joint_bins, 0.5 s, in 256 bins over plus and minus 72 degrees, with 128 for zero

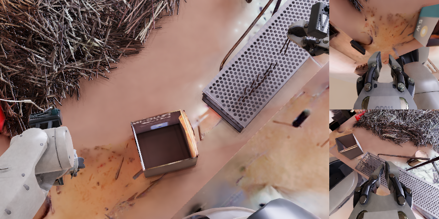R joints -106 17 59 -90 -25 -35 -29, 408 -417 252, 62 63 -47, 71 -70 0, 2. L joints 12 -52 9 -95 -6 36 -68, 402 164 198, 0 0 -100, -31 -95 0, 19. Camera 149 62 1383, 22 -13 -97, -50 -86 0

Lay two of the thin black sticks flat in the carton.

126 144 139 96 153 150 164 0 128 128 128 128 128 128 128 41
